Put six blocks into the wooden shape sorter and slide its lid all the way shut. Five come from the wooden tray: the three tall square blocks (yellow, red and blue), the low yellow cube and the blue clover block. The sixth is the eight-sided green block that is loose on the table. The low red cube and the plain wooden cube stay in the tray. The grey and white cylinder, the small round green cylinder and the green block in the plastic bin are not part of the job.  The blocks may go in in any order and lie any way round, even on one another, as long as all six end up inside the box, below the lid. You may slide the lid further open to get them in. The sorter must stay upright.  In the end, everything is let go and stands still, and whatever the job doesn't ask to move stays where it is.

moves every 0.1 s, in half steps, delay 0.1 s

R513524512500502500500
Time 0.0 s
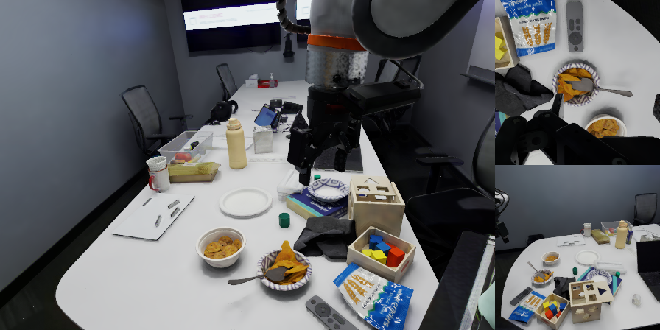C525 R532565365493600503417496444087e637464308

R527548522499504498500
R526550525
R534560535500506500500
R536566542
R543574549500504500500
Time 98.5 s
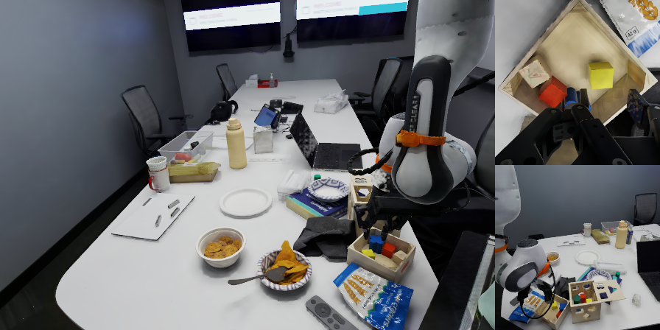C525 R578634406492599508401491506044e597469373

R497514503503490501500
R496510506503494501500
R496508508503494501500
R496508508
R498508505
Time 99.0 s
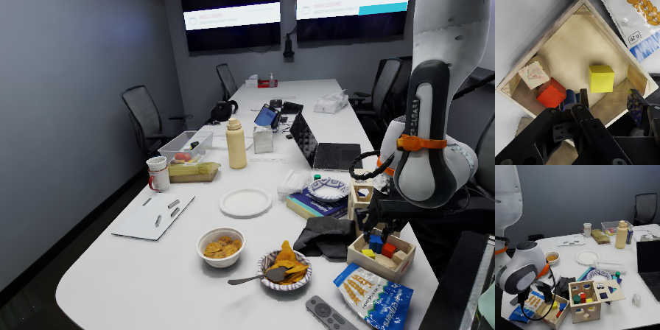C525 R578635405491599509400491502044e596470375

R498508507
R496506508
R496504508
R498500505
hold
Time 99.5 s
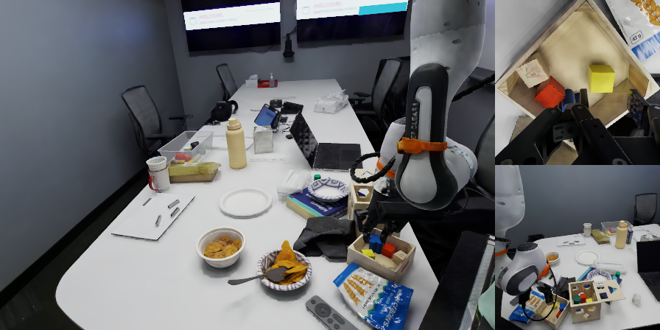C525 R578636406491599509400491500044e595471376

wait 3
R499510498
R499520496502502499500
R497530499
R497536499
R497538503
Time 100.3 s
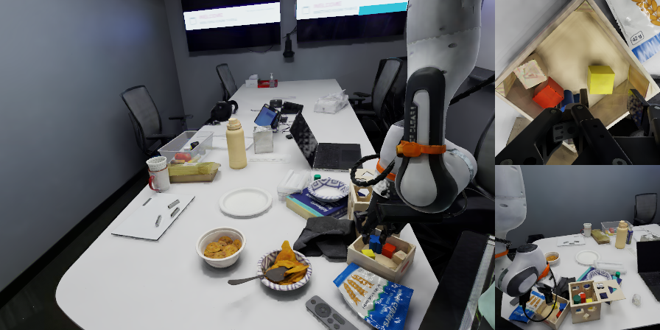C525 R578638405490599510400490499044e593473378

R498538507
R499538509
R499538509
R498536507
R498534505
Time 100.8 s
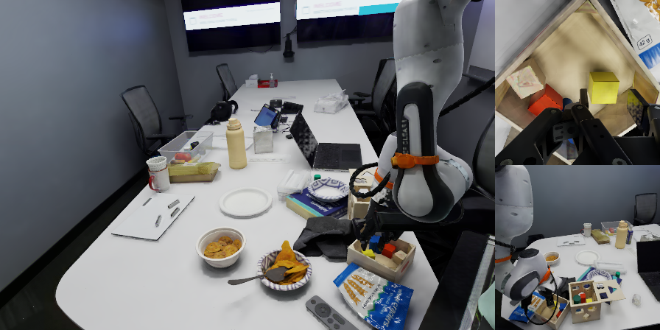C525 R577644406490599509400491499044e589479383

R498528505
R496526506
R496524506
R495524504
R495520504
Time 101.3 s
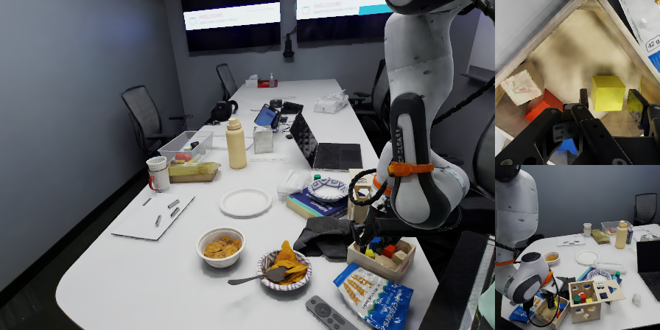C525 R577648406491599509400491499044e586483387

R496514501
R496508501
R496504499
R496504499
R496502499
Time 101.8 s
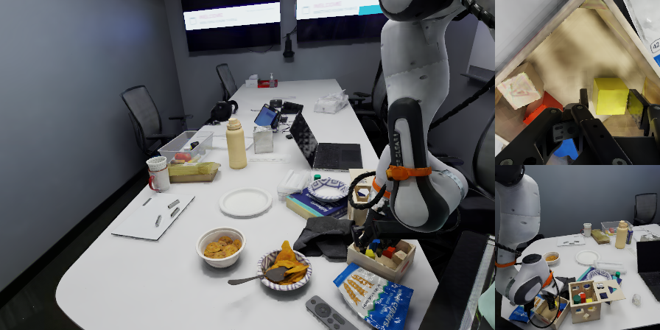C525 R577650407491599510400491499044e585486388

R495502498
R495502498
hold
hold
hold
